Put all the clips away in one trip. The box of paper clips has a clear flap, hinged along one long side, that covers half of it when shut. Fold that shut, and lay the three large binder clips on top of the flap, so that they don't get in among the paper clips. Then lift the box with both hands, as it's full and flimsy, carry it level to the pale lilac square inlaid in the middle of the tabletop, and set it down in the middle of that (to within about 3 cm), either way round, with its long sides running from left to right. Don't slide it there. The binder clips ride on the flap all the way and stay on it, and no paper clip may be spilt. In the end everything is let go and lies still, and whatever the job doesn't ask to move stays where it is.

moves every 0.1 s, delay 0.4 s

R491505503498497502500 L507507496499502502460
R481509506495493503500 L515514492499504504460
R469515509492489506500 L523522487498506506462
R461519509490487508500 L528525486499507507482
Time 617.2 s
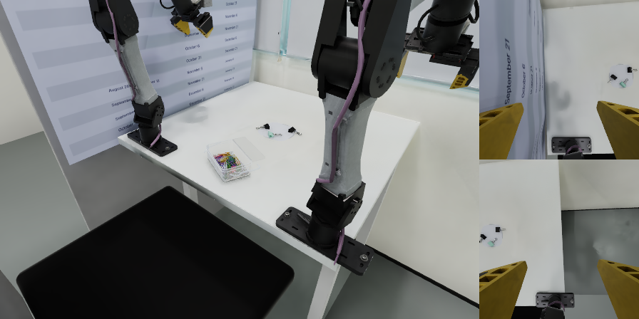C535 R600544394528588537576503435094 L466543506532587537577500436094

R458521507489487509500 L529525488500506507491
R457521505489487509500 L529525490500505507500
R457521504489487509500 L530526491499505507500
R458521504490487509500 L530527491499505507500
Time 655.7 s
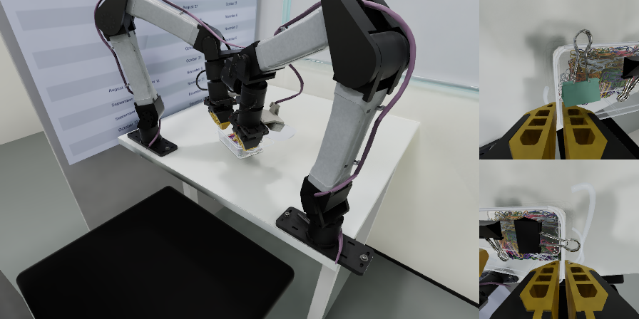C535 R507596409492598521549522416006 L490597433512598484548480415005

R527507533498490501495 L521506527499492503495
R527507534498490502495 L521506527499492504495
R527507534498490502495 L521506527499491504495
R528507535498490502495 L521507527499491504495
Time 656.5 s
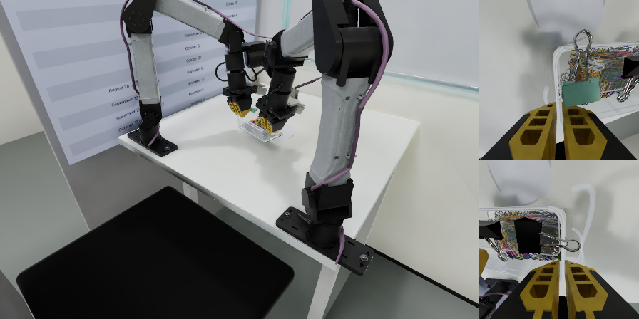C535 R525595430490598518561521424005 L505595452515598485560479423005

R527513534498489502495 L521511526499491503495
R527517533498490502495 L521514525499491504495
R523524527498491503495 L518521520499492504495
R519529524498491503495 L515526517499492504495
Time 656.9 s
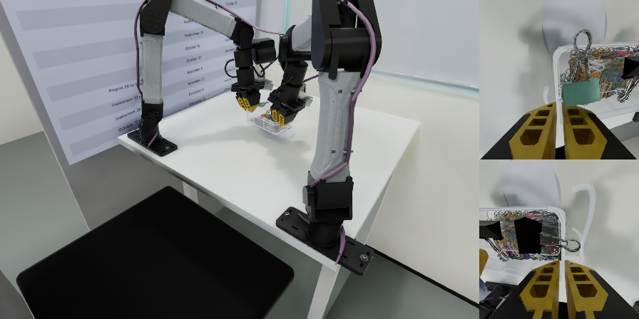C535 R534594441489598517567520428005 L513595461516598486566479428005

R512533517499493503495 L509530511499494503495
R508533513499494503496 L507531509499495503495
R506532510500496502496 L505530506499496502495
R504533508500496502496 L503530504500497502495
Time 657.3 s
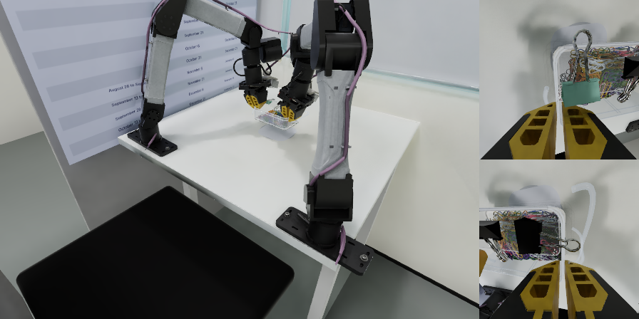C535 R542596450489598515572518433005 L519597469517598487571479432005

R503533506500496502496 L502531503499497502495
R502533506500496502496 L502530503499497502495
R502531506500496503496 L502528503500497502495
R502529505500496503496 L502527503500497502495
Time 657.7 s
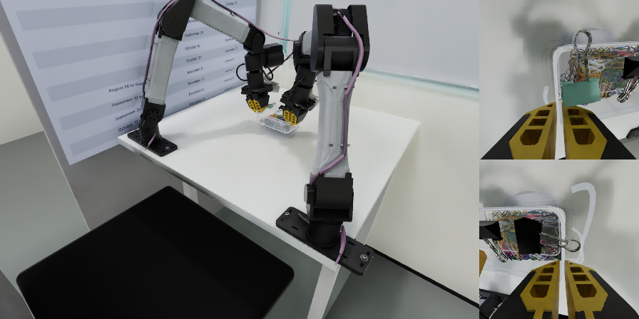C535 R544601452488598513573518434005 L521602471516598487572480434005

R502527505500497502496 L502525503500497502495
R502526505500497503496 L502524503499497502495
R502525504500497503496 L502523502499497502495
R502524504500497503496 L501522502499497501495
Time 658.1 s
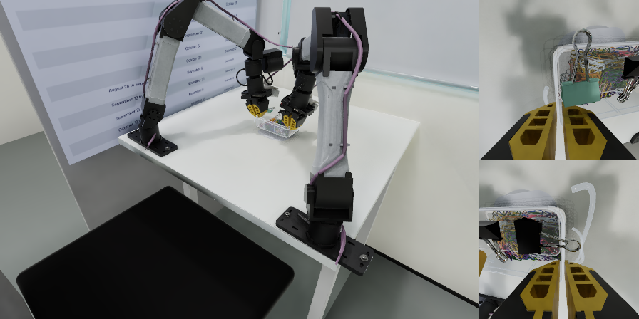C535 R544605452488598513573518435005 L520606471516598487573480434005

R502520504500497503518 L501518502499497501517
R501516504500497503518 L501513501499497502517
R502505503500497503514 L499503502499497502514
R502495502499497503500 L497493502500498503500
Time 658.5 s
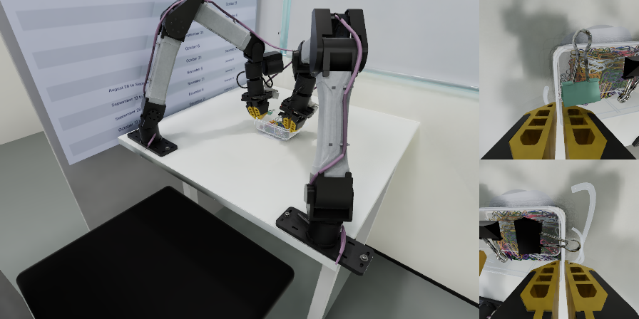C535 R544607453488598513573518435005 L521608471516598488573480434005

R504482501500497503500 L495480504500498503500
R506471500500498502500 L493469506500497503500
R507465496500498502500 L489462506500497503500
R507460493500498502500 L487461506500497504500
